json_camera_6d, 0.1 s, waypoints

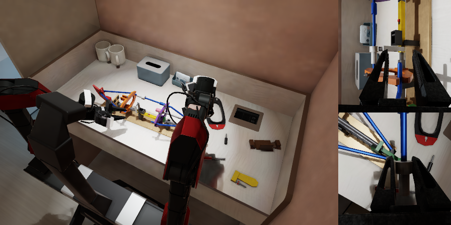R 106 0 890, 5 9 99, 97 -24 -3, 19. L -192 6 1003, 87 2 50, -22 91 34, 26. Camera 854, 0 -67 -74
{"right": {"position": [0.106, 0.000, 0.890], "rotation": [-0.240, -0.966, 0.100, 0.969, -0.244, -0.030], "gripper": 0.019}, "left": {"position": [-0.192, 0.006, 1.003], "rotation": [0.452, 0.405, -0.795, -0.217, 0.914, 0.342], "gripper": 0.026}}

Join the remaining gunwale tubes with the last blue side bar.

{"right": {"position": [0.059, -0.014, 0.895], "rotation": [-0.402, -0.914, 0.058, 0.915, -0.398, 0.072], "gripper": 0.000}, "left": {"position": [-0.192, 0.006, 1.003], "rotation": [0.453, 0.405, -0.794, -0.208, 0.914, 0.348], "gripper": 0.026}}
